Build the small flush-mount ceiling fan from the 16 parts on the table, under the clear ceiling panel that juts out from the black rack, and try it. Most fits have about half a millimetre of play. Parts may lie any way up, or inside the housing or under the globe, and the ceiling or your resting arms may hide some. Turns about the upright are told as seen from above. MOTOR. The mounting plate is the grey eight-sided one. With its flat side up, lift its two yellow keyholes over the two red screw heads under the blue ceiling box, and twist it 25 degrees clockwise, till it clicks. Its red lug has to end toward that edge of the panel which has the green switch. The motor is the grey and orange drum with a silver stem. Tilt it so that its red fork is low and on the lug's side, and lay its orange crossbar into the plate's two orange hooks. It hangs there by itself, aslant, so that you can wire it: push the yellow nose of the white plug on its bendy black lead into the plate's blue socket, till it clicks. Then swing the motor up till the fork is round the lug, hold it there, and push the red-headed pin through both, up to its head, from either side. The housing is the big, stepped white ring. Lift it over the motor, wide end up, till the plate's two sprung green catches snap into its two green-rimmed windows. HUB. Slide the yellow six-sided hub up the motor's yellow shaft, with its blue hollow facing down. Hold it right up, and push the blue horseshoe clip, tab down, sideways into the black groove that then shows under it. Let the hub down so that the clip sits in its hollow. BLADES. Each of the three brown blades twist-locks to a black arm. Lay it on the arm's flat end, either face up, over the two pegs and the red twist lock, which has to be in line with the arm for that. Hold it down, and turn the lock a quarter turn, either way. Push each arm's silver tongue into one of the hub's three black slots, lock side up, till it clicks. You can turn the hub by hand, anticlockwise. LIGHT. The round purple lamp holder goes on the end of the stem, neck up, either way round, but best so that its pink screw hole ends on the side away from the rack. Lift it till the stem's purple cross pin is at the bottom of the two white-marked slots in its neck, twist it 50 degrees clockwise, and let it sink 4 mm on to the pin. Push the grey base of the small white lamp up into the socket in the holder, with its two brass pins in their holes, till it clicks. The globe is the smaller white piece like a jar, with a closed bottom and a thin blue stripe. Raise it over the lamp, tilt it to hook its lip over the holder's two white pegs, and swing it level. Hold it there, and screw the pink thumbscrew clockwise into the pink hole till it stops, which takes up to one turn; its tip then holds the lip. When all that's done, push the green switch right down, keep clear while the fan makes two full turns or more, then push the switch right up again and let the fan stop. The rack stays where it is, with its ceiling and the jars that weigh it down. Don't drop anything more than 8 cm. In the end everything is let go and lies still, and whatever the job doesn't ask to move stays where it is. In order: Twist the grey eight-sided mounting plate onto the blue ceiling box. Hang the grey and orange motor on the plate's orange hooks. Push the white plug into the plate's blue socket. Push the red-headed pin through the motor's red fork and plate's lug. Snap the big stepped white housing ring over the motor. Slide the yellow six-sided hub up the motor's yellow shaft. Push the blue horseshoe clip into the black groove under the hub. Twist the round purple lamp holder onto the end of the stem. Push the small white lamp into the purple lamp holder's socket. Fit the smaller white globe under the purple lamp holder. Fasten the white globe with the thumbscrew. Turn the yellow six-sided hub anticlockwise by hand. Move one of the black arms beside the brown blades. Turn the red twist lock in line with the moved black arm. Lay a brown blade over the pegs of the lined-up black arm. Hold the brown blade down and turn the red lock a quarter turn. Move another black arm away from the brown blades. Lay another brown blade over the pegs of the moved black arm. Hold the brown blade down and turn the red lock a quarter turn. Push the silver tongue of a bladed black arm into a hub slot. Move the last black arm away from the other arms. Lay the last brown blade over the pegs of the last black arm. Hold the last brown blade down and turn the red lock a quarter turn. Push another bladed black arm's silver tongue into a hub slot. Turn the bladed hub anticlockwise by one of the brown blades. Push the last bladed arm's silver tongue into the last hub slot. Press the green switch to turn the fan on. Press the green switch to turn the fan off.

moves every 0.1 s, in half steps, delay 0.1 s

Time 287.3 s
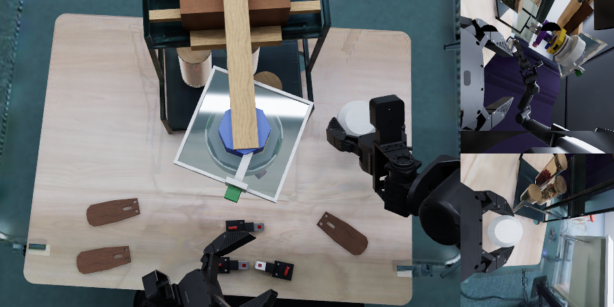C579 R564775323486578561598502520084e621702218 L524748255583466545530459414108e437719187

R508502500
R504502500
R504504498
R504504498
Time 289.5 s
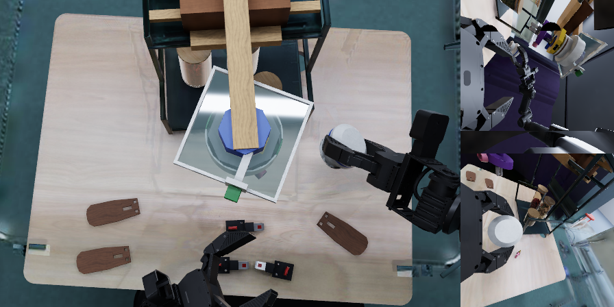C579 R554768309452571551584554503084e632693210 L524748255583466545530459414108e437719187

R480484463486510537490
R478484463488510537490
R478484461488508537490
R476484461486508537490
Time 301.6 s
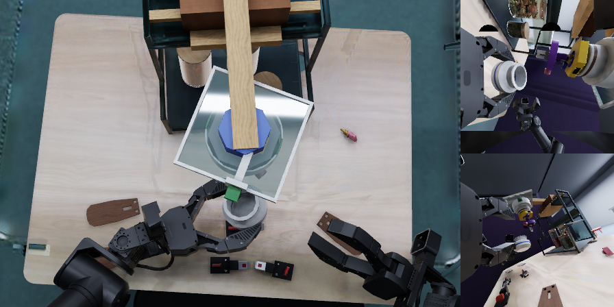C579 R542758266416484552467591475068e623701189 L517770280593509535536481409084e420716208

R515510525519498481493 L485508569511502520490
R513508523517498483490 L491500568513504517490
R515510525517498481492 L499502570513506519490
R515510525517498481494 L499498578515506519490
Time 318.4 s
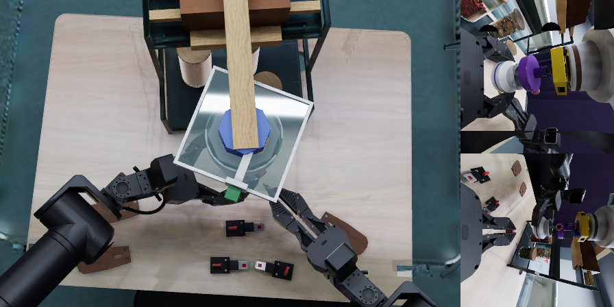C579 R524778285437529572575499566008e609710187 L515762301590529533532510406084e411710220

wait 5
L496494504510500508490
L492488506521500517490
L488484509525500521490
L490484506525500521490
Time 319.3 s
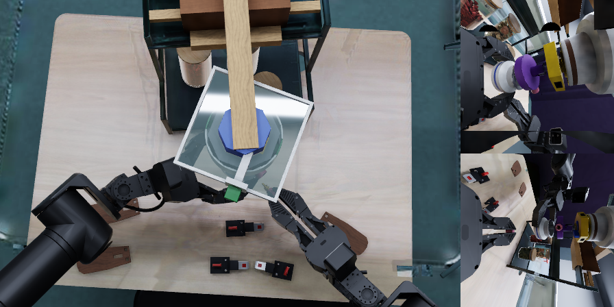C579 R523778285437529572575499566008e609710187 L515760302587532536531522407084e409708220

L494492502515500511490
L496498498
L496504498
L496506500
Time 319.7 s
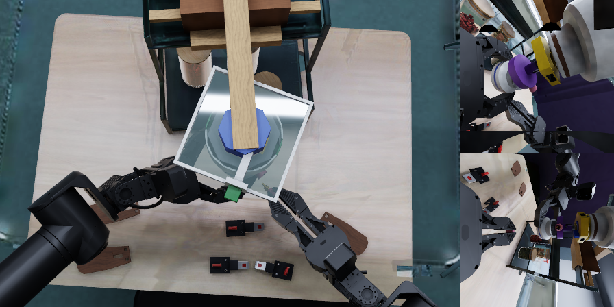C579 R523778285437529572575499566008e609710187 L514758302585534539528532410084e407706220

L496506500
L496506500
L494506500
L494506500
L496504500
L496502500
L496502500
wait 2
L498498500
L500492500
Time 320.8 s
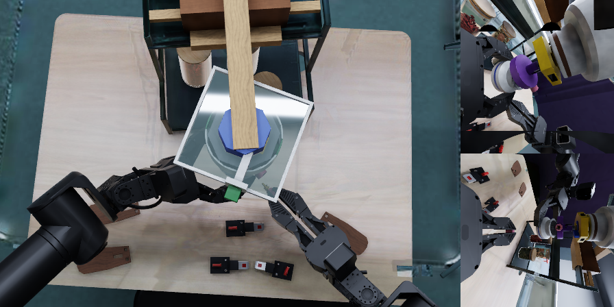C579 R523778285437529572575499566008e609710187 L513759302585535539528532410084e407706220

L500492500
L500490500
L500490500
L502490500
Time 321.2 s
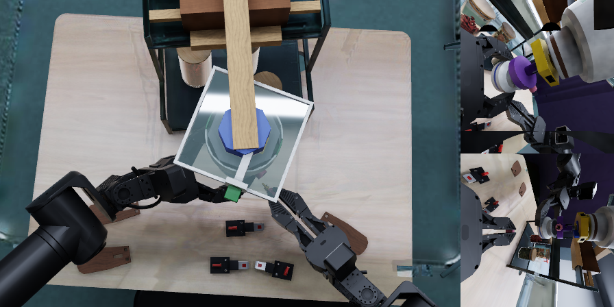C579 R523778285437529572575499566008e609710187 L513757302585535539529532410084e406705220

L500490500
L500490500
L500492500
L502496498
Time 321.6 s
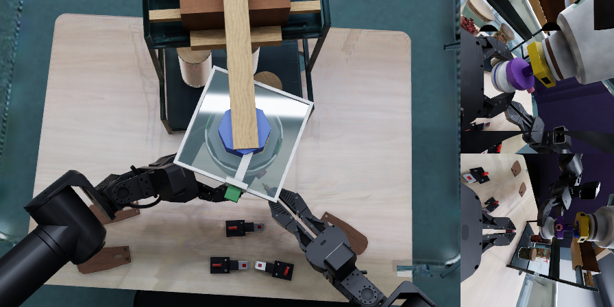C579 R523778285437529572575499566008e609710187 L513755302585535539529532410084e405704220

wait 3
L498498502
L498498502498500498490
L498498502494500496490
L498498502492500492490
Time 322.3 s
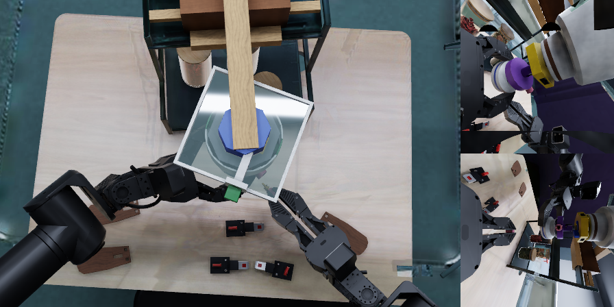C579 R523778285437529572575499566008e609710187 L513755302585535539529530409084e405704220

L500496502490500490490
L504496500487500489490
L506494498487500487490
L506494498487500487490
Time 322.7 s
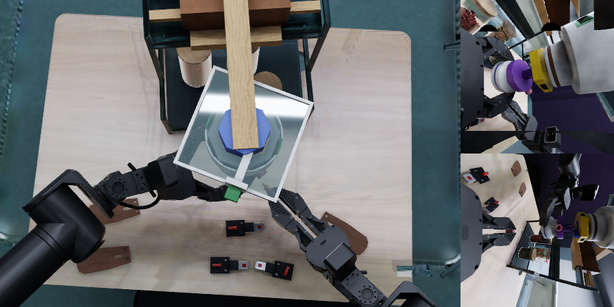C579 R523778285437529572575499566008e609710187 L514754302588531536531521407084e406705220

L504496498485500487490
L506498496485500485490
L506498494485500485490
L508498492483500485490
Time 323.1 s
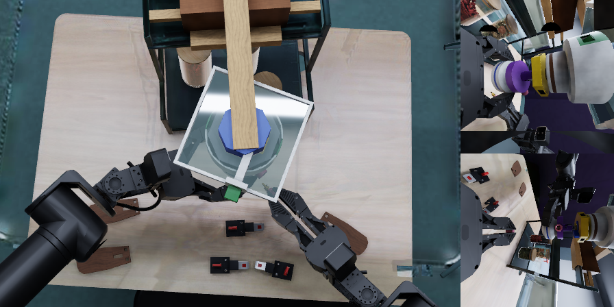C579 R523778285437529572575499566008e609710187 L515753301591526533532508406084e408707220

L504498496490500492490
hold
hold
hold
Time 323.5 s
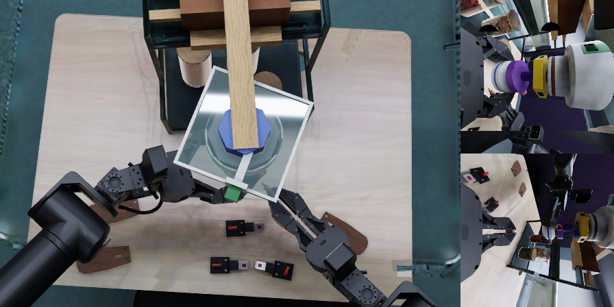C579 R523778285437529572575499566008e610710187 L515753300592523531532501405084e409708219

hold
R508458490508496508493
R513418481517496515493
R521404473517496517493
R521404473517496517493
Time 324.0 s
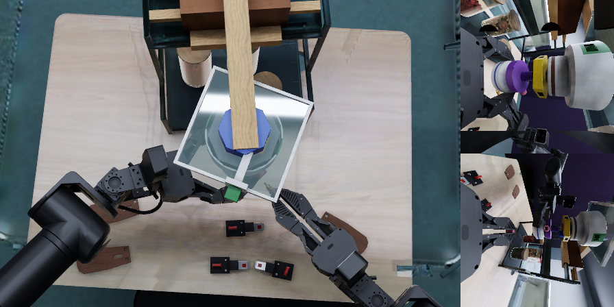C579 R524767283434519573574499567008e613708186 L515753300592523531532501405084e409708219

R521404475517496517493
R519406475517496515493
R504438494510498510493
R487468515506498506493
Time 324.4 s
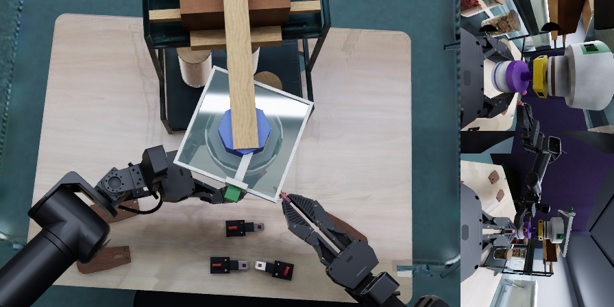C579 R527748279431503572572500569008e619703184 L515753300592523531532501405084e409708219

R487486515
R494494506
hold
hold
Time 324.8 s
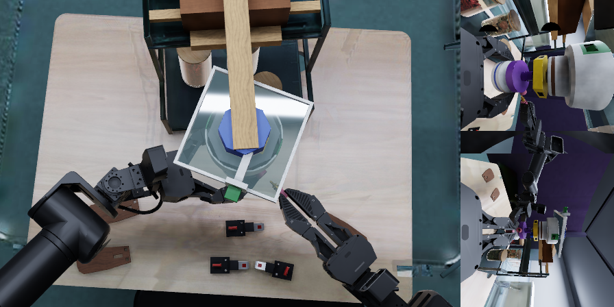C579 R526745281430500572572500570008e618703184 L515753300592523531532501405084e409708219

R496492500498500500493
R492482500496500498493
R490482502
R492490506
R492496510
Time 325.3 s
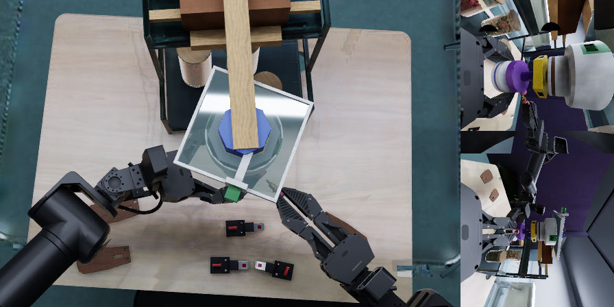C579 R524743281430501572572500570008e620702184 L515753300592523531532501405084e409708219

R494496508
R498496502
hold
hold
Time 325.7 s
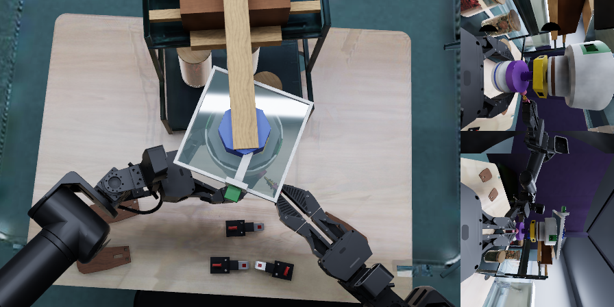C579 R523742282430501572572500570008e619703185 L515753300592523531532501405084e409708219

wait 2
R496502504
R492502508
R492500508
R492500508
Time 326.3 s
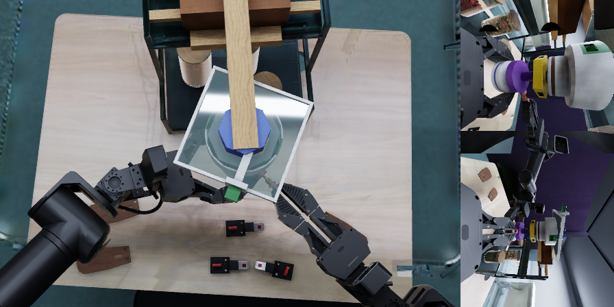C579 R522742283430501572572500570008e619703185 L515753300592523531532501405084e409708219

R490500510
R489500513
R488500511
R492500506
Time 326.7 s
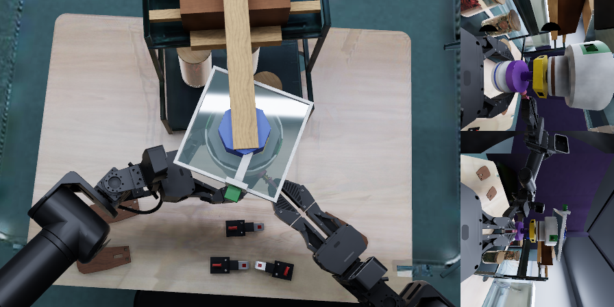C579 R521742285430501572572500570008e618704186 L515753300592523531532501405084e409708219

R492500506
R490502510
R492502508
R496502504
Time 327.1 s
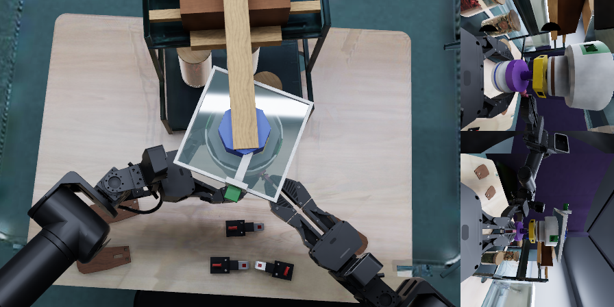C579 R519742286430501572572500570008e617705187 L515753300592523531532501405084e409708219

R500500500
hold
R502500498
R504500498
R502500498
hold
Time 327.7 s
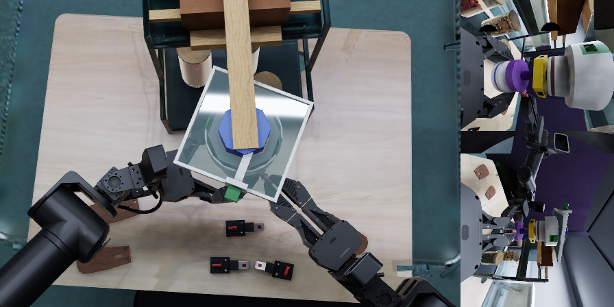C579 R519742286430501572572500570008e617705187 L515753300592523531532501405084e409708219

hold
R502500500489500513493
R500500502477500523493
R496498502473500527493
R494498500475500527493
R498500498475500527493
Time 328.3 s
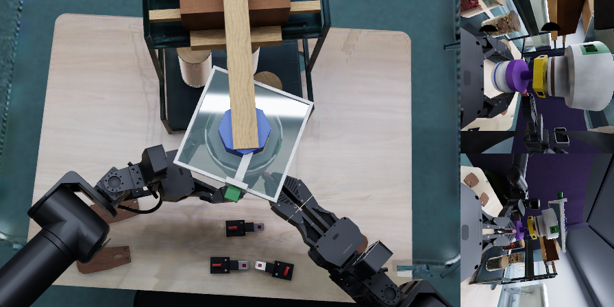C579 R520742287431501572570522568008e617705187 L515753301592523532532501405084e409708219

R498500498473500529493
R498500498473500527493
R498500498473498527493
R498498498473498527493
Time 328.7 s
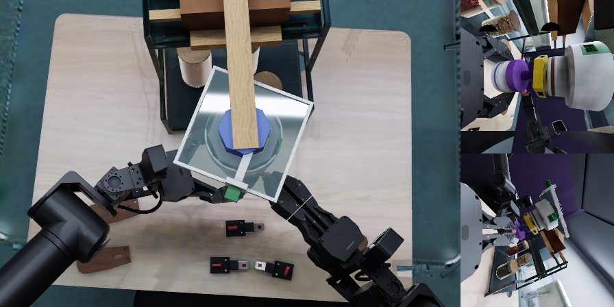C579 R520742287431501572563549560008e617705186 L515753300592523531532501405084e409708219

R498498498473500527493
R498498496473500527493
R498498496475498527493
R498498498475498527493
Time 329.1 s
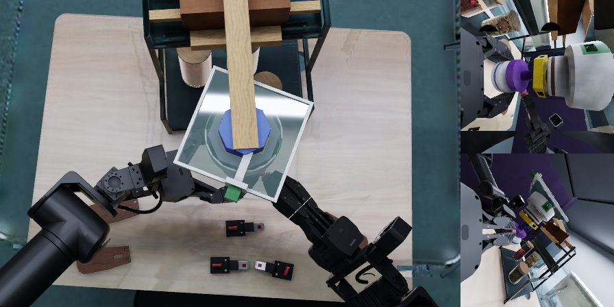C579 R520742287430502572551571548008e618704186 L515753300592523531532501405084e409708219

R498498498475500529493
R498498498473500529493
R498498498473500527493
R500498498475498527493
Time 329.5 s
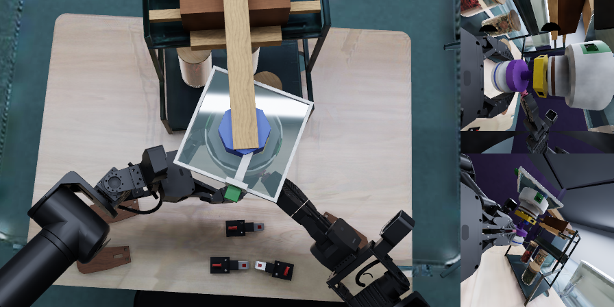C579 R520743287430501572535588532008e619704185 L515753300592523531532501405084e409708219

R500498500475498527493
R500498502475500527493
R498498502475500527493
R498498500473500527493
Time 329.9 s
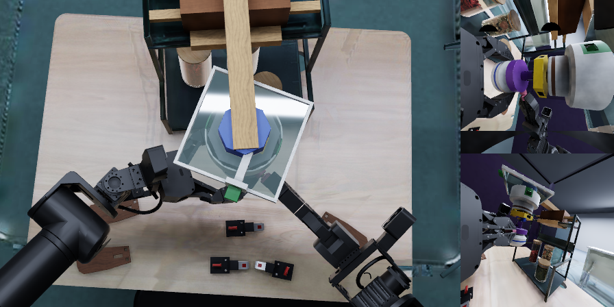C579 R520743287430501571516598514008e620703186 L515753300592523531532501405084e409708219

R500496500473500527493
R500496498475500527493
R500498500475500527493
R498498504475500527493
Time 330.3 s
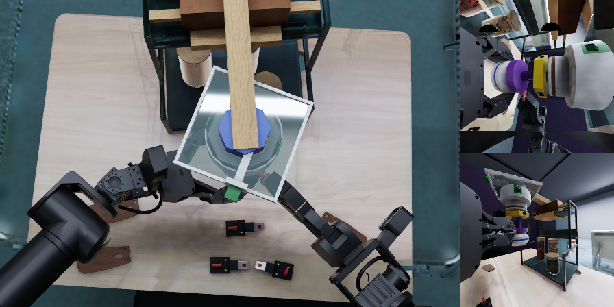C579 R520743287430501571495600494008e621702186 L515753300592523531532501405084e409708219

R498498504475500527493
R498498502475500529493
R500498502475500529493
R500498502475500527493
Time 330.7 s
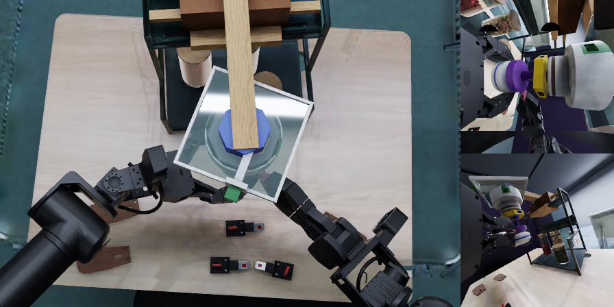C579 R519744287430501571475594475008e621702187 L515753300592523531532501405084e409708219

R496496504475500527493
R496496504475500527493
R498496504475500527493
R498496504487500517493
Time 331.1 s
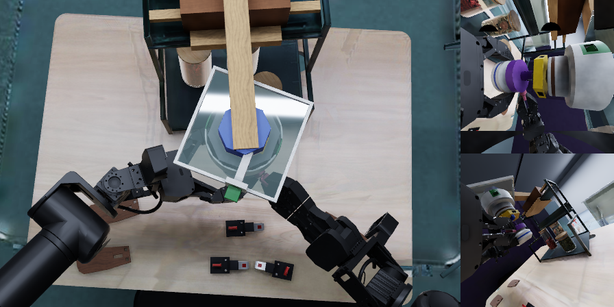C579 R519744287430501571458580458008e621702187 L515753300592523531532501405084e409708219

R498496504496500506493
R500494502
R500494502
R500500500
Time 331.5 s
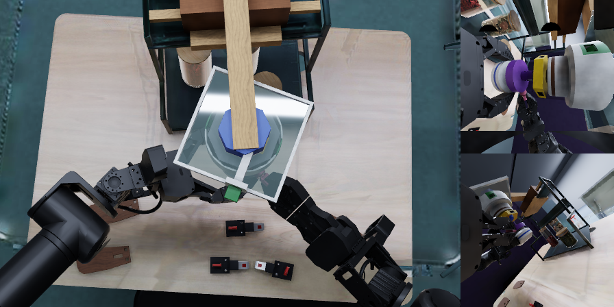C579 R519744287430501571454576454008e620703187 L515753300592523531532501405084e409708219

hold
hold
hold
hold
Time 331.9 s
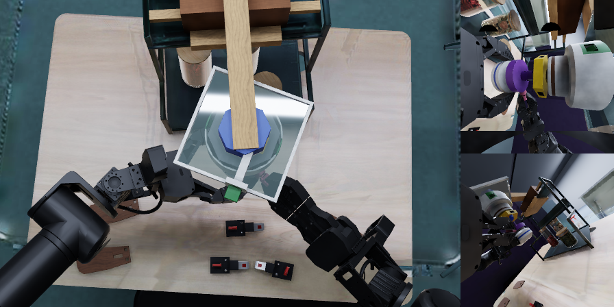C579 R519744287430500571454576454008e620703187 L515753300592523531532501405084e409708219

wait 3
R504498498
R506498494
R506500494
R504500498
L498500504
L498500504
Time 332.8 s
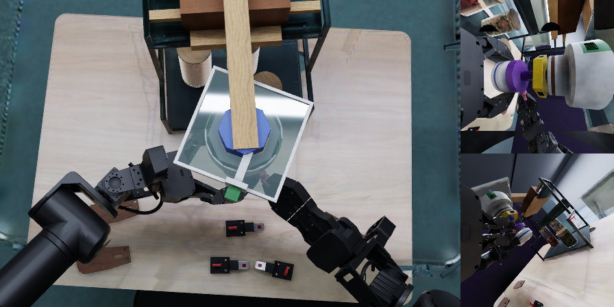C579 R520744287430500571454576454008e621702187 L516753300592523531532500405084e409708219

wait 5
R502500496
R502500496
R502500496
hold
R498500496
R498500496
R498500496
R498500496
R498500496
R498500496
R496500498498500500514
R494502500
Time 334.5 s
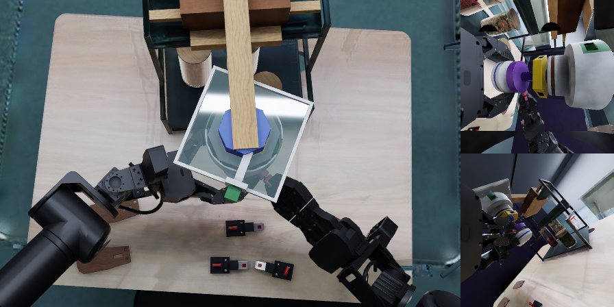C579 R521744287430500571454576455008e621702187 L516753300592523531532500405084e409708219

R496502500498500500510
R498502500 L502500496
R504500494 L502500496
R506500490 L502500496
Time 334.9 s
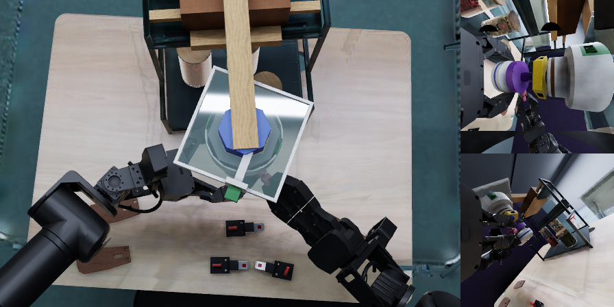C579 R520743286430500571454576454019e621702186 L515753301592523532532501405084e409708219

R509500488 L502500496
R509500488 L502500496
R509500488
R506500492
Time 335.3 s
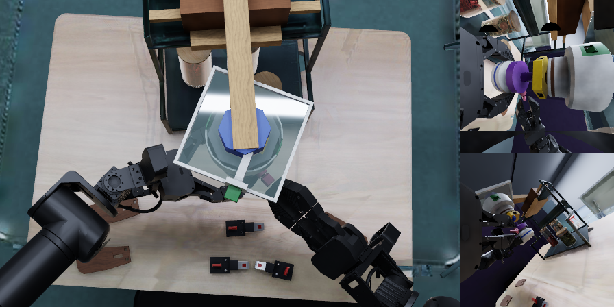C579 R522743284430501571454576454019e623700185 L515753301592523532532501405084e409708219

R502500498
hold
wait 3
R502500500530500465500
R502500500563500433500
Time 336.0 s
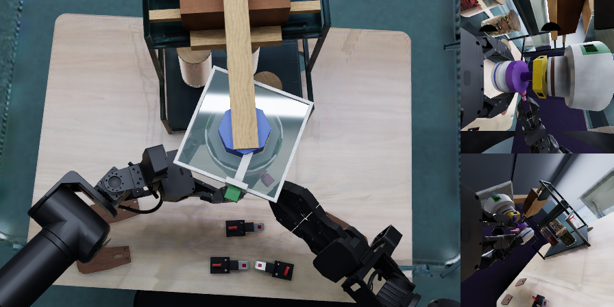C579 R522744283430501571458580457019e623699185 L515753300592523531532501405084e409708219

R498496498573500427500
R496500496571500427500
R494498496573498427500
R496502494573498427500
